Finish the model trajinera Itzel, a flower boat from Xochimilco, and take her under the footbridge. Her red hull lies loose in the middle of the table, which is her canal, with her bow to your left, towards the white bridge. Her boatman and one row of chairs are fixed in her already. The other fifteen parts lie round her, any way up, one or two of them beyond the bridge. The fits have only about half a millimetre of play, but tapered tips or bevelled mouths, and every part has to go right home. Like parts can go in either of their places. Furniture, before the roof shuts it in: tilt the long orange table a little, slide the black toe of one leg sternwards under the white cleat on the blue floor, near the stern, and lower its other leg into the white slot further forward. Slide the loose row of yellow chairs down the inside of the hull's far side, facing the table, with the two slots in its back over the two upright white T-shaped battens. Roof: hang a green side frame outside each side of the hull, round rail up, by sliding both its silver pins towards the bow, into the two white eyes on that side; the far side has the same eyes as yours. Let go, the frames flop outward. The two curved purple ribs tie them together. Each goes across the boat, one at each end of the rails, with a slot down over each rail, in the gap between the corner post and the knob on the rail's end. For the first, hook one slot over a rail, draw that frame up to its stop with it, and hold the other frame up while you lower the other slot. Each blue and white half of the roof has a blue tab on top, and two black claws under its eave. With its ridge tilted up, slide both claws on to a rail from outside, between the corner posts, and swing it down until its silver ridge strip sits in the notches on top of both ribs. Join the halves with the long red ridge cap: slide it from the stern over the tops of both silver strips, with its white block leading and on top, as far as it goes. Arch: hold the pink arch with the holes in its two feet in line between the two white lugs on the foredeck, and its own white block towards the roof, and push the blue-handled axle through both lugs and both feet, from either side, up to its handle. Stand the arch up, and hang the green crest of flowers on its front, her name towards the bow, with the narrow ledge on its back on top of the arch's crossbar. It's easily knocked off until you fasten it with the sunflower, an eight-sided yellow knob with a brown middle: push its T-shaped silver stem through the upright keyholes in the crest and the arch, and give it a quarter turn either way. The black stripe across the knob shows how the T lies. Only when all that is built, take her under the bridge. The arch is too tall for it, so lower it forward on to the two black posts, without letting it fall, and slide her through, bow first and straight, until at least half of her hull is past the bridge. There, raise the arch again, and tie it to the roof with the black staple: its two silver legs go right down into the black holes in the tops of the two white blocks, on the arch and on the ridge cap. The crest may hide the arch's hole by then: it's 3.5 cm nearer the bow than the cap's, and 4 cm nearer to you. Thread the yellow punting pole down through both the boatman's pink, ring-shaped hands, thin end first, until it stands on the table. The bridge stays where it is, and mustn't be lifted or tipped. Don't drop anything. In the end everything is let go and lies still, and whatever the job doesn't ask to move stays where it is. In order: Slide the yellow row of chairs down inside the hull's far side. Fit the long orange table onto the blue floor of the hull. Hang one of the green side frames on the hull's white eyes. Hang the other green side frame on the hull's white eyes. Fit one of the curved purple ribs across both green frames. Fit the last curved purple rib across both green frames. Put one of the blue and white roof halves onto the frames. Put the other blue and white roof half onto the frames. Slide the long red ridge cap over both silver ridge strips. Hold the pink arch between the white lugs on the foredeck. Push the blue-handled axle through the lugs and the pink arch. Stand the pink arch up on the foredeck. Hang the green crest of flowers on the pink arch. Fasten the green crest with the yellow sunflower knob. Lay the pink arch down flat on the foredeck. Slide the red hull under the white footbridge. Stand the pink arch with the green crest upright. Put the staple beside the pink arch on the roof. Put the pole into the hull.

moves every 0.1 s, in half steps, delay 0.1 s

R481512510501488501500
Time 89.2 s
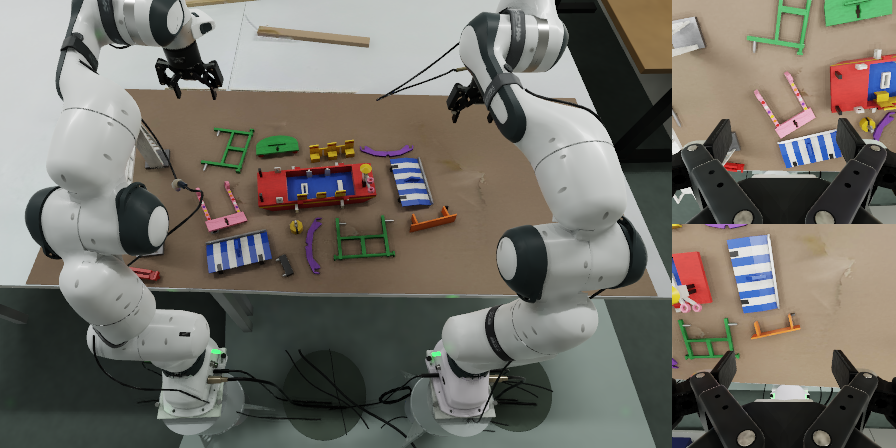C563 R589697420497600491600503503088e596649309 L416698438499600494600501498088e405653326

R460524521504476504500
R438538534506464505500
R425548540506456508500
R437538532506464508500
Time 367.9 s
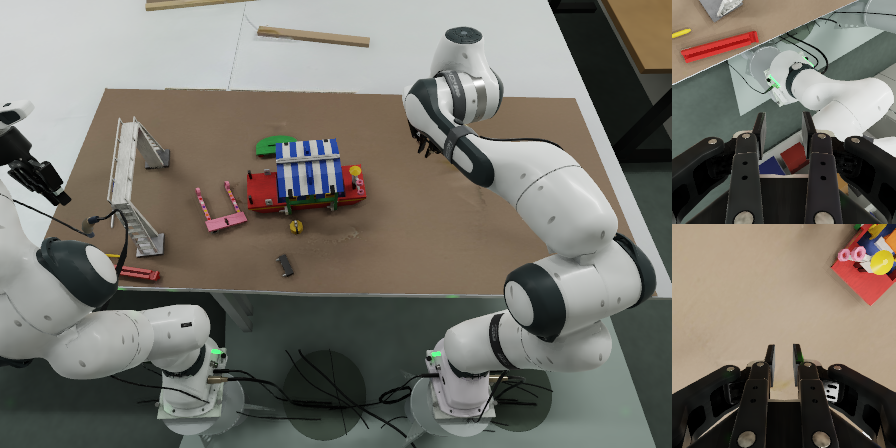C563 R563715411500600499427501568020e596647296 L356694358536586464585454475034e395647289

L503494505
L502496504
hold
hold
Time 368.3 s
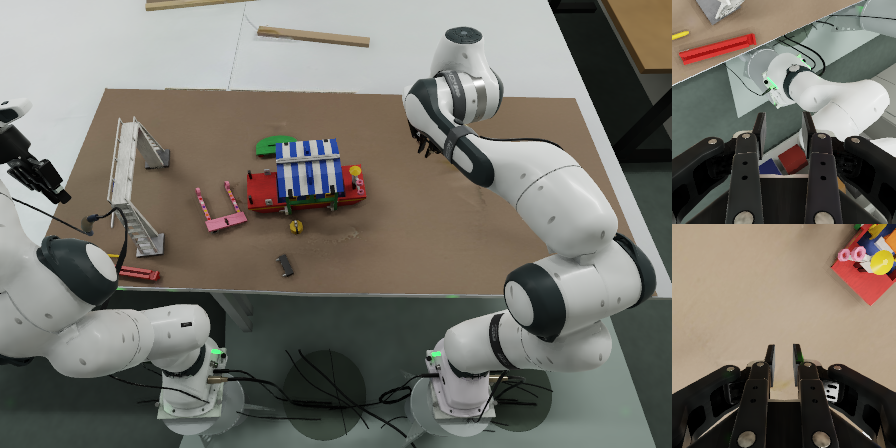C563 R563715411500600499427501568020e596647296 L356693359537586465585453476034e395647290

hold
L482512487492486501505
L466524475484472500505
L451536468479460500507
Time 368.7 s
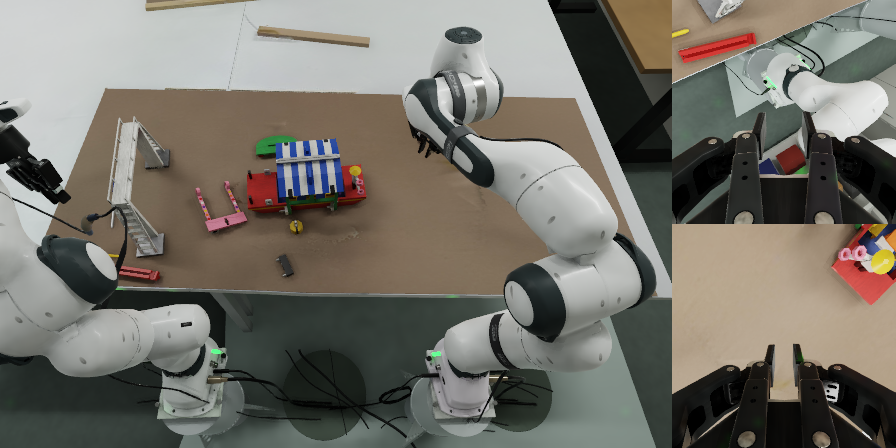C563 R563715411500600499427501568020e596647296 L355693358538585465586453480036e395647291

L447546466474454499500
L450554469474452499500
L456560474472452499500
L460568478472454499500
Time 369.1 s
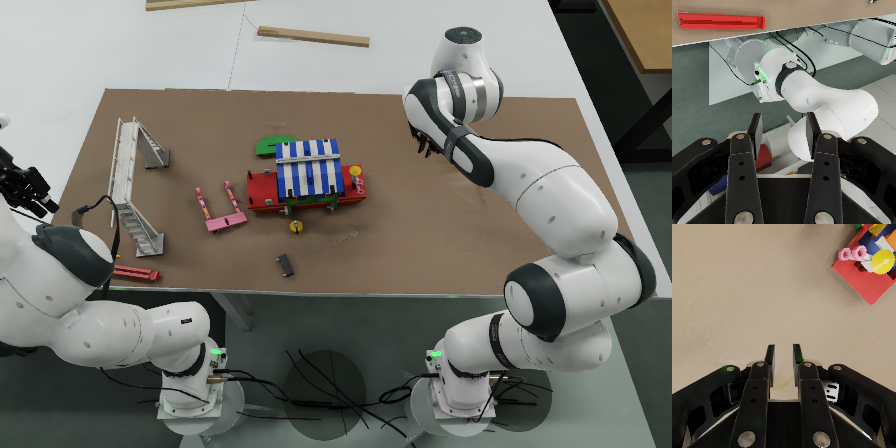C563 R563715411500600499427501568020e596647296 L347699353547581465588452506041e392647295

L462572482472454499500
L464580487472454499505
L464586492472454499505
L464594498472454499506
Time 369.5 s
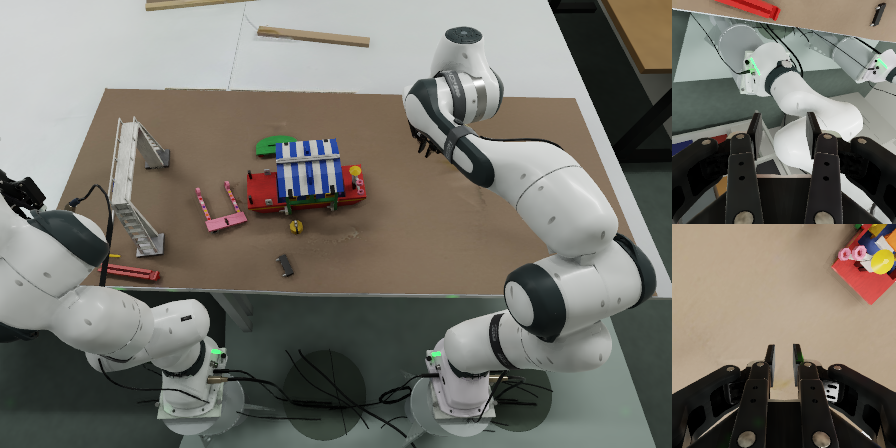C563 R563715411500600500427501568020e596647296 L341708350556575465582455535043e389648301

L466598502472454499500
L468602506472456499500
L471604509472458499500
L481580507479470500500
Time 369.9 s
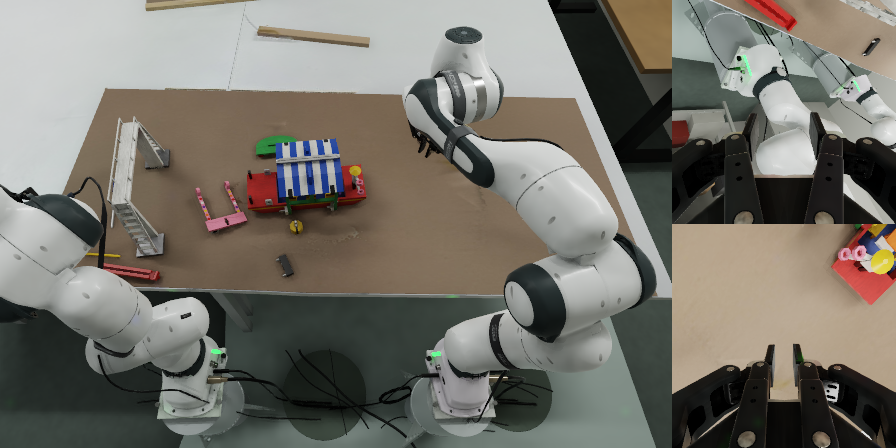C563 R563715411500600500427501568020e596647296 L336721350566568468570461560047e384651310

L482582508479470500500
L481584510477468499500
L485572508482474500500
L483580507480472498500
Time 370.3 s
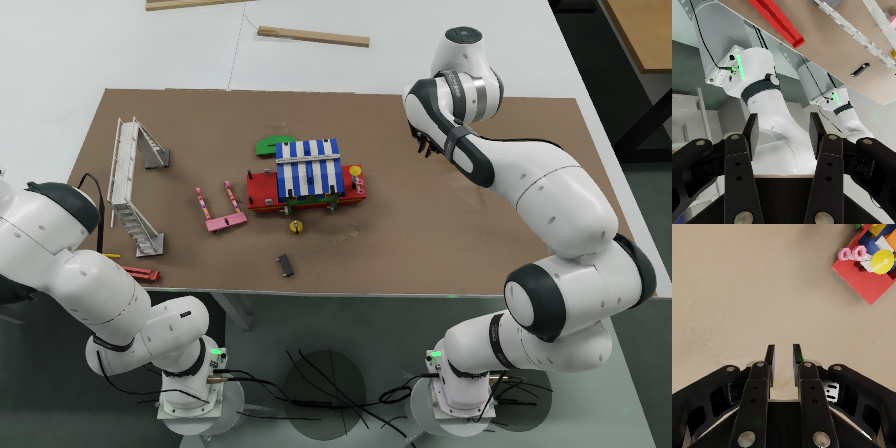C563 R563715411500600500427501568020e596647296 L333732351572563471558468575047e379654317

L482586508477468499500
L483574507482474500500
L482580505480472498500
L479586508477470499500
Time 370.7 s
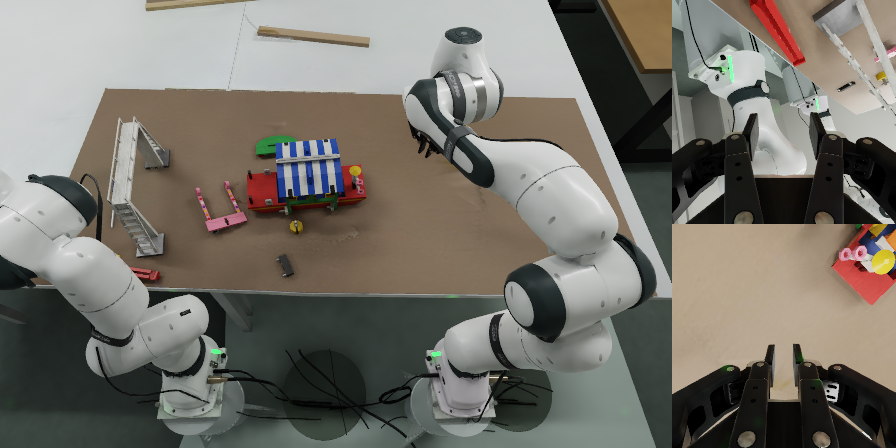C563 R563715411500600499427501568020e596647296 L331743353577558475546476586047e374658324

L482572508480474498500
L481580507477474499500
L479582508476474497500
L482572508479478500500
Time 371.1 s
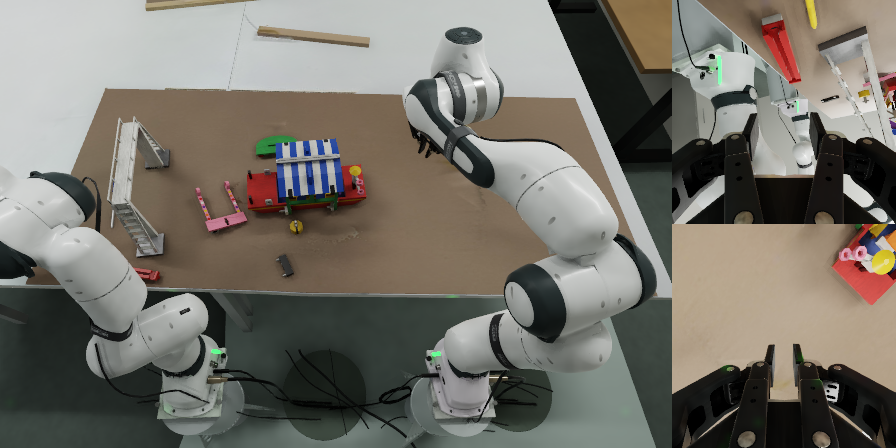C563 R563715411500600499427501568020e596647296 L330754354583553480532485594047e368664330

L486568507482480500500
L490560505484484500500
L495552503486486501500
L500542500490490502500
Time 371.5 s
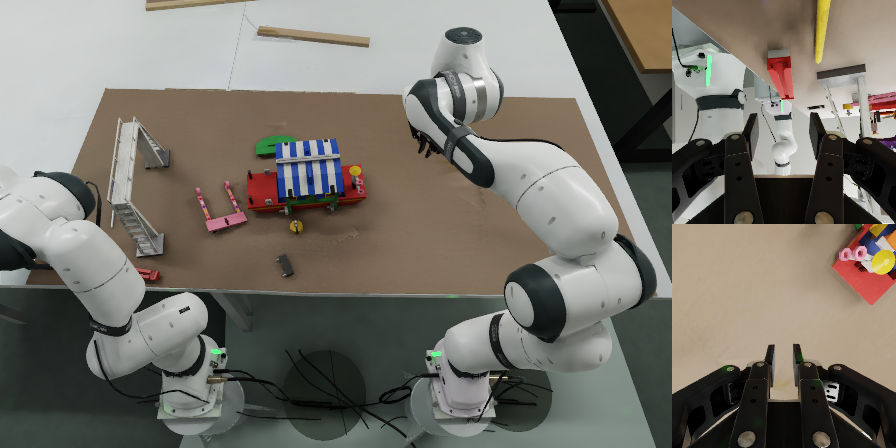C563 R563715411500600499427501568020e596647296 L329764355586548484521495598047e364670335

L506532500495494503500
L508524499497496503500
L507516498
L511516496
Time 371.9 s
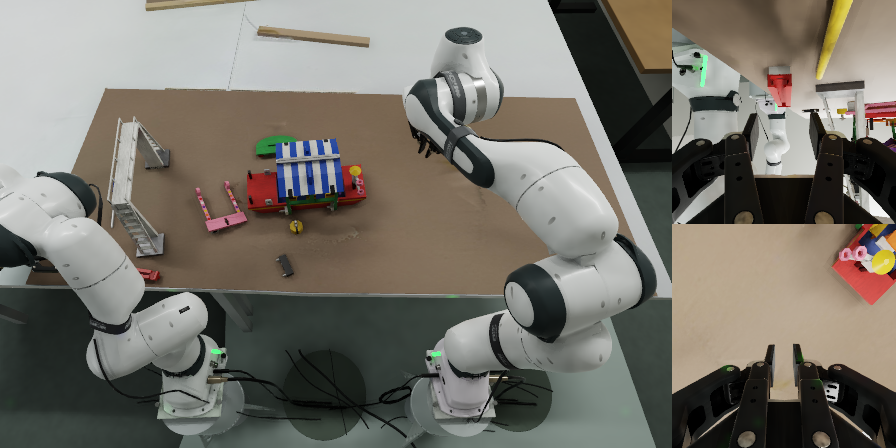C563 R563715411500600499427501568020e596647296 L329768355587547485518498598047e362672337

L514518496500498506500
L518522495499496504500
L522522496
L520518496
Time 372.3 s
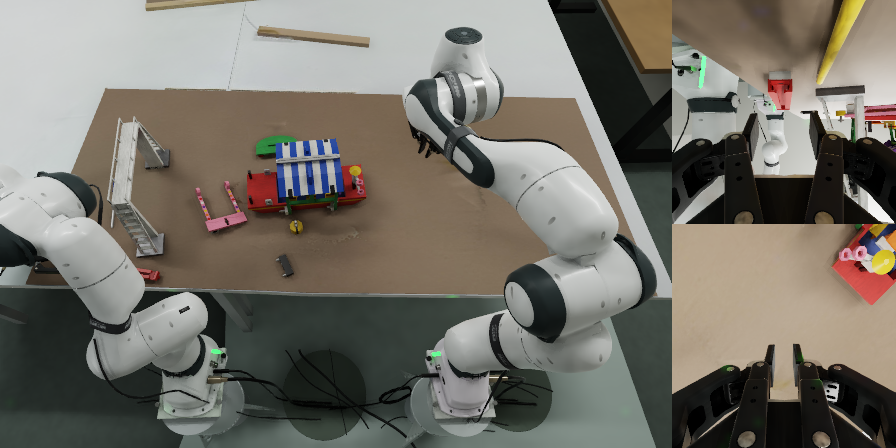C563 R563715411500600499427501568020e596647296 L330770355587547486516499599047e362672338

L515514498
L513510498
L511508499
L511508499
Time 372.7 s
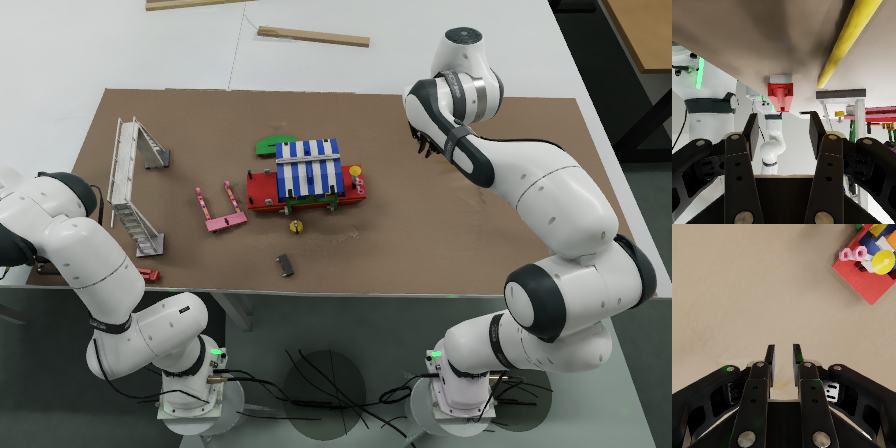C563 R563715411500600499427501568020e596647296 L331771354588546486516500599047e362672338

L511508499
L511504499
L508498499
L504494498
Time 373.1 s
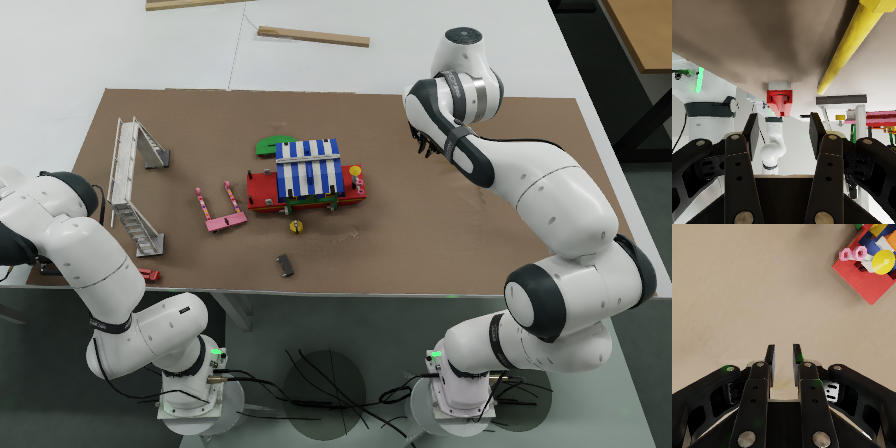C563 R563715411500600499427501568020e596647296 L332773355587547486516500599047e363672338

L503492497
L500494497
L500496497
hold
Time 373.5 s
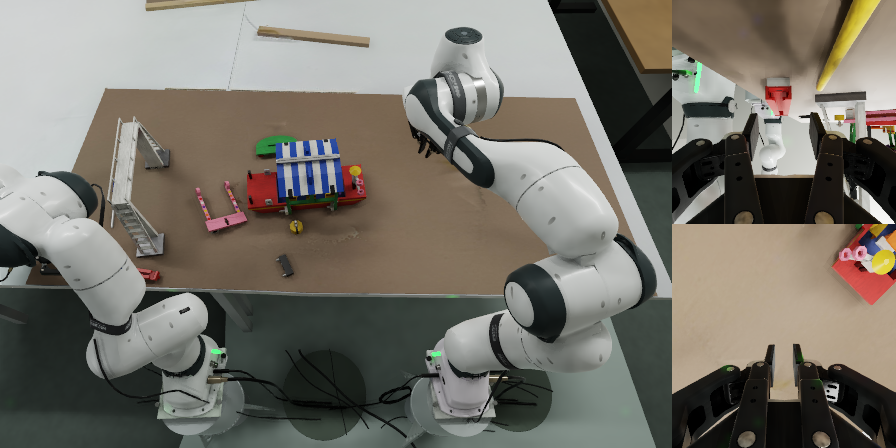C563 R563715411500600499427501568020e596647296 L332771355587548487515499599047e364671337

hold
L499504499
L497504497
L497502497
L497502497
L497502497
L497502497
L497502497
L512510492
L526520486
L536524484
L542522486
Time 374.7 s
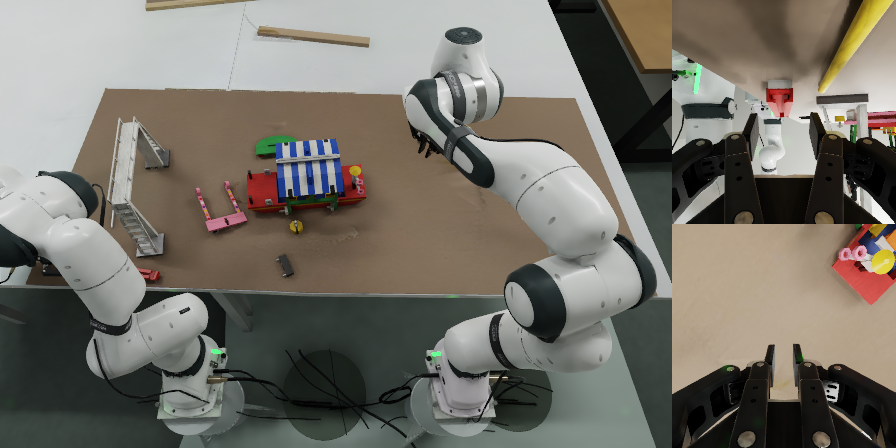C563 R563715411500600500427501568020e596647296 L334773354587548487515500599047e364670337

L542516489
L538510491
L529502494
L525498496
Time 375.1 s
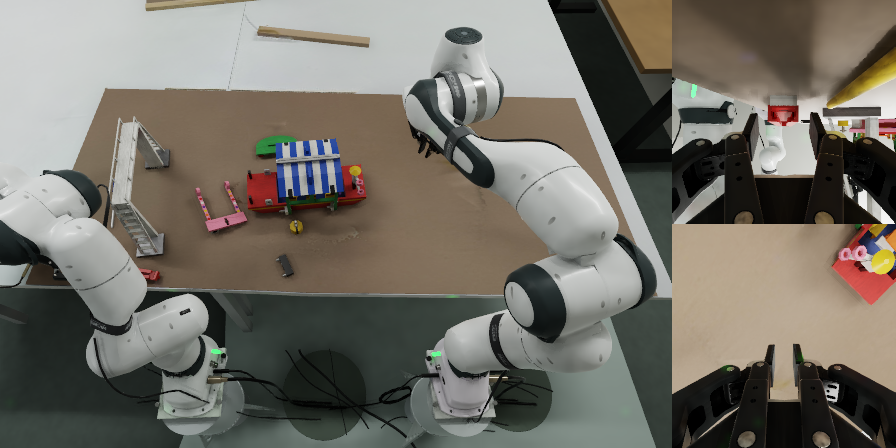C563 R563715411500600500427501568020e596647296 L339777352587547485516501599047e366670337

L522498496
L522498496
L522498496
L522498496
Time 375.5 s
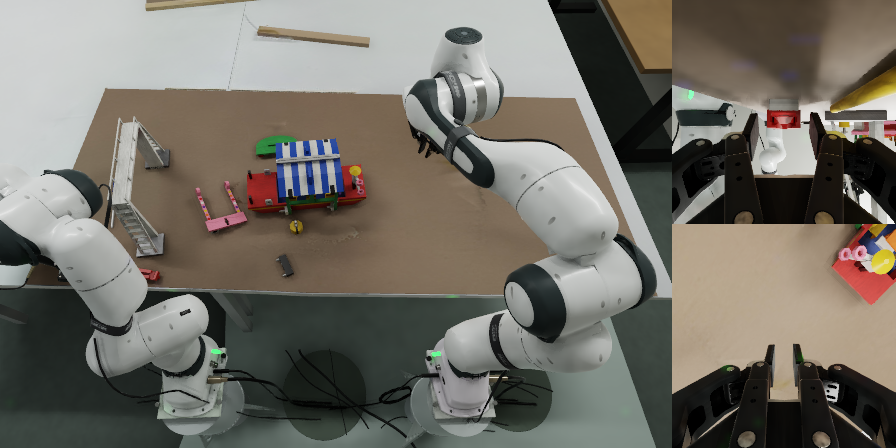C563 R563715411500600500427501568020e596647296 L341778352587547486516501599047e367669337

L521500497
L517496499
L514494499
L510492501
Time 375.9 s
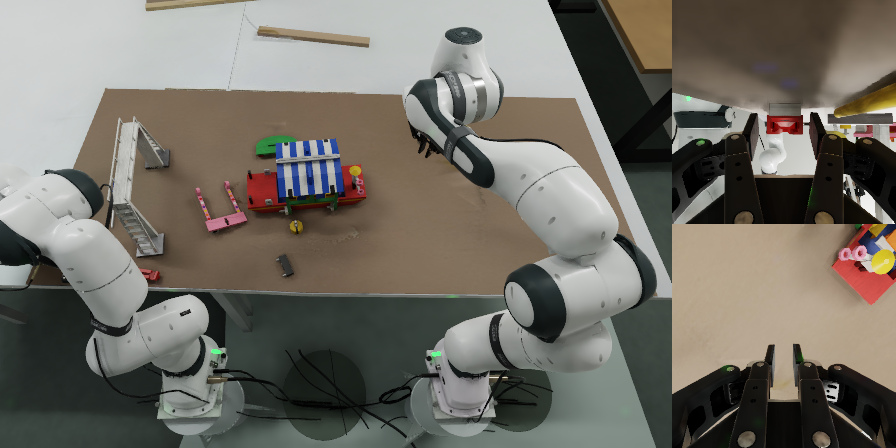C563 R563715411500600500427501568020e596647296 L343779351587547485516501599047e368668337

L507492501
L506492500
L504492501
L504492501
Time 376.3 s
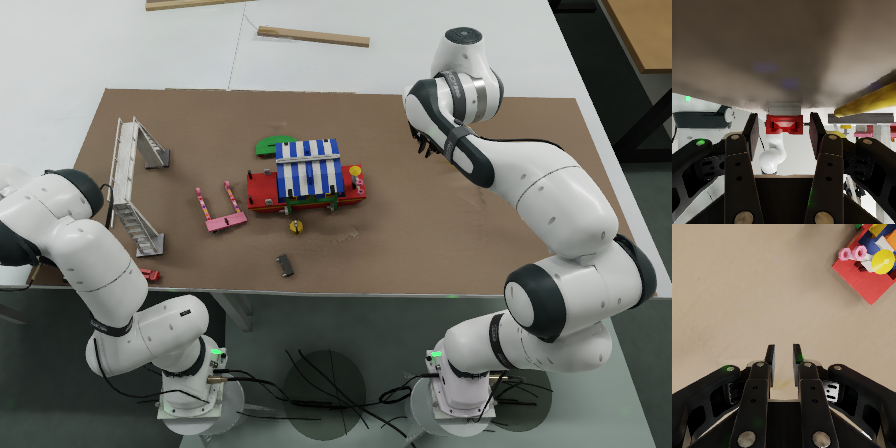C563 R563715411500600500427501568020e596647296 L344779351587548486516501599047e368668336

L504494501
L503498500
hold
hold
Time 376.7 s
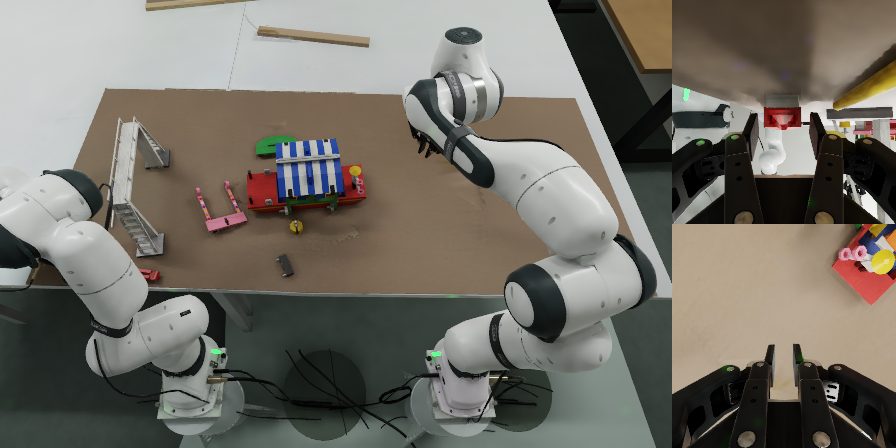C563 R563715411500600500427501568020e596647296 L344778352587548487515499599047e369666335

L499502499500500500460
L499502499500500500460
L499502499500500500460
L499500499500500500468
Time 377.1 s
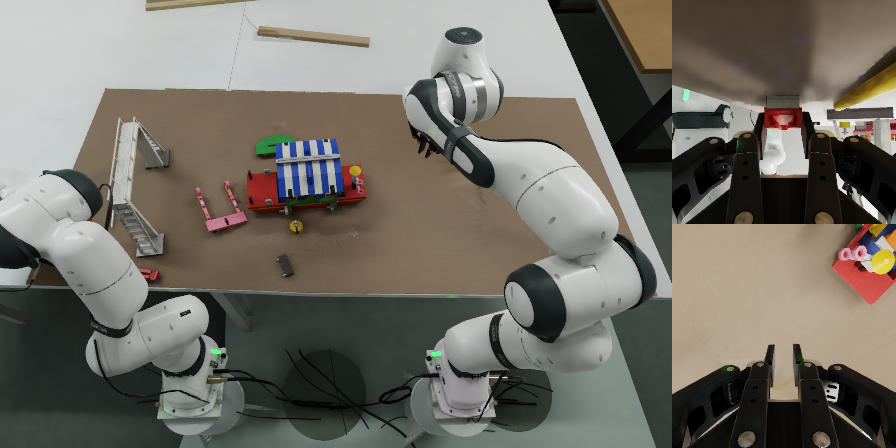C563 R563715411500600500427501568020e596647296 L344778352587548487515499599029e369666335

L499500499500500500475
L499500499500500500475
L499500499500500500475
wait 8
R477498496498510506500 L499490499
R454496489494520513500 L499478499
R425492482490530520500 L501450501503502500490
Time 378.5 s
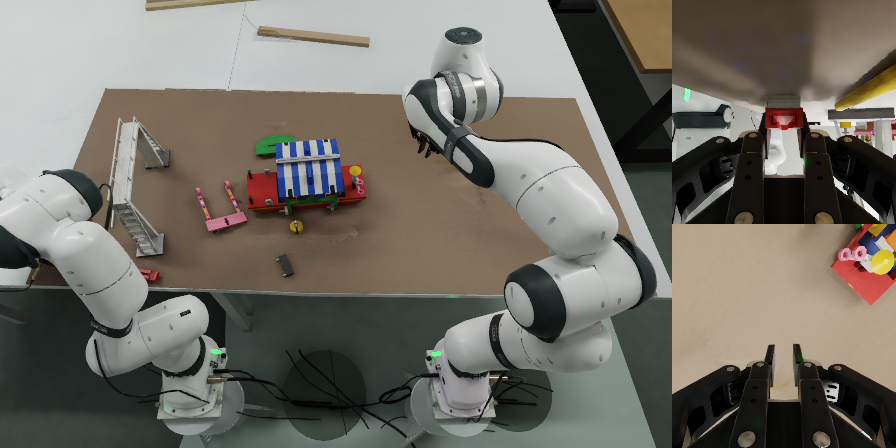C563 R563715411500600499428500569020e596647296 L344778351586549486516500599026e369666334

R408488477487538523500 L503422505507502498490
R424488483488532519500 L507424507505502497490
R425486485487532518500 L513412509515504495490
R424484486486532519500 L522404511524506494490
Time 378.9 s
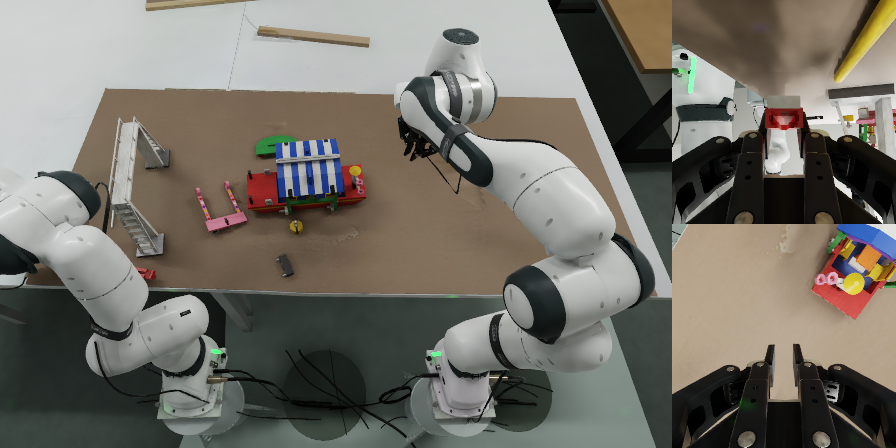C563 R552715408490599496438496578020e595647296 L344771351586549487517496598026e371663331

R424484486486532519500 L525406511528508493490
R415484484484534521504 L530400511535510491490
R405484483484536521500 L536396511541512490490
R417486488487532518500 L533414508535512491490
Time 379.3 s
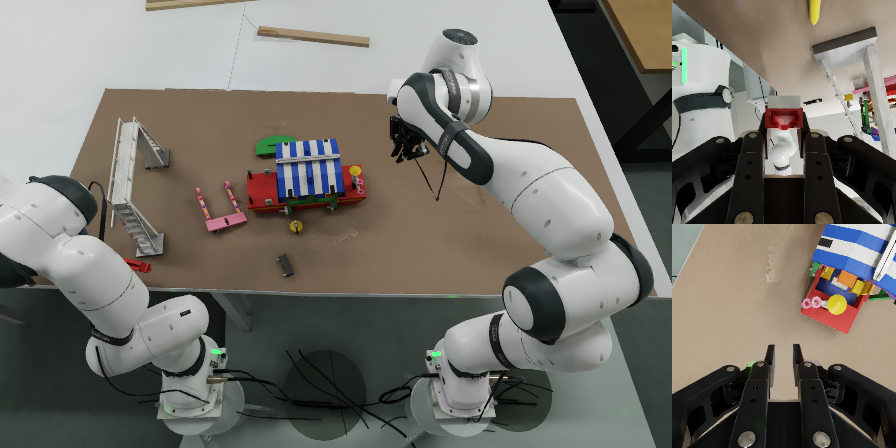C563 R543713405479598493451496587022e595647296 L345759353586549490521482596026e374658323

R413486487486534519500 L536412508538512491490
R407486484486536522500 L537410509541514490490
R420488488487530518500 L533424508535512491490
R417490482486532519505 L536418511538512491490
